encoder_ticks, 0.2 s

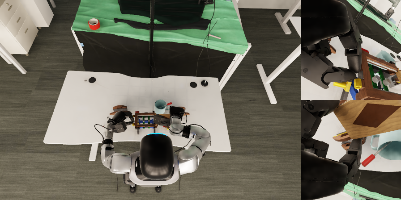R joints -50 -45 69 -25 -2 86 -5, 308 -120 126, 1 0 -100, 100 3 1, 61, tips 0 45 133, -3 119 128, -44 44 62. L joints -13 26 0 31 15 -35 -20, 292 120 112, -3 -74 -67, -88 34 -33, 0, tips 19 -79 124, 19 -81 127, -33 -36 59. Camera -133 37 1129, 50 -3 -87, -1 -100 2
1475,1533,2834,1760,2031,3029,1988,61,0,45,133,-3,119,128,-44,44,62,1905,2347,2043,2401,2216,1646,1819,0,19,-79,124,19,-81,127,-33,-36,59

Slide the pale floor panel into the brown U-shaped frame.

1473,1550,2837,1759,2028,3041,1985,17,0,45,133,-3,119,128,-44,44,62,1905,2347,2043,2401,2216,1646,1819,0,19,-80,124,19,-81,127,-33,-36,59
